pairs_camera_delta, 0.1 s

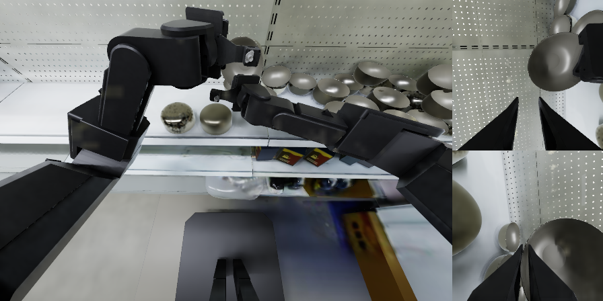R 29 -221 445, -31 -69 65, 12 -71 -69, 9. L -11 -256 310, 34 -70 63, -7 65 75, 33. Base. Camera 428, 0 -49 -87

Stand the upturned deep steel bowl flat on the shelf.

R: position x=-15 y=+2 z=+0 rotation rx=+1.5 ry=+0.6 rz=-0.7 grip=-9 | L: position x=+0 y=+0 z=+0 grip=+1 | base forward=+0 left=+0 turn_left=+0.0
